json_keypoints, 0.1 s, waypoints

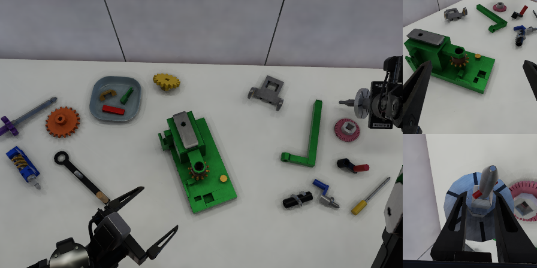R 489 -401 89, 48 -13 -87, -87 -1 -48, 27. L 193 95 203, 69 -69 -22, -71 -71 -1, 97. Camera 71 4 894, 38 1 -93, 3 -100 0
{"right": {"points": [431.4, -385.0, 192.9, 509.7, -400.4, 100.3, 468.6, -400.8, 77.5]}, "left": {"points": [109.9, 177.6, 229.7, 151.3, 53.5, 202.8, 234.2, 136.4, 203.4]}}

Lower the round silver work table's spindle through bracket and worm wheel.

{"right": {"points": [414.6, -345.7, 211.5, 489.4, -357.4, 117.9, 472.9, -361.0, 107.3]}, "left": {"points": [110.3, 177.5, 230.4, 152.2, 53.5, 203.8, 234.7, 136.7, 204.4]}}
